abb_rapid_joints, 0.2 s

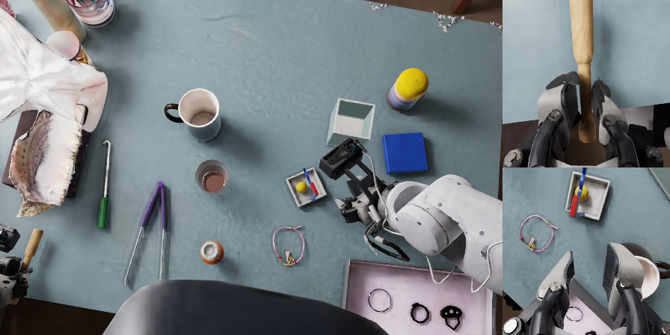R joints 15 -34 -36 -112 1 6 36, 377 -152 129, 19 40 -90, 75 -65 -13, 31. L joints 65 11 3 -119 8 15 6, 140 445 34, 36 -5 -93, -12 -99 0, 12. Camera 189 -6 1039, 23 4 -97, 17 -99 0
T_ROB_R: MoveAbsJ [14.9,-33.9,-35.6,-112.4,1.4,5.5,36.5], vmax, fine, tool0;
T_ROB_R: g_MoveTo 31.1;
T_ROB_L: MoveAbsJ [65.4,10.6,3.2,-119.0,7.9,14.5,6.1], vmax, fine, tool0;
T_ROB_L: g_MoveTo 11.7;

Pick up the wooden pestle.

T_ROB_R: MoveAbsJ [15.0,-22.0,-39.0,-117.1,-8.7,-1.6,27.5], vmax, fine, tool0;
T_ROB_R: g_MoveTo 32.0;
T_ROB_L: MoveAbsJ [66.3,11.4,2.6,-118.6,15.7,11.2,4.9], vmax, fine, tool0;
T_ROB_L: g_MoveTo 0.0;
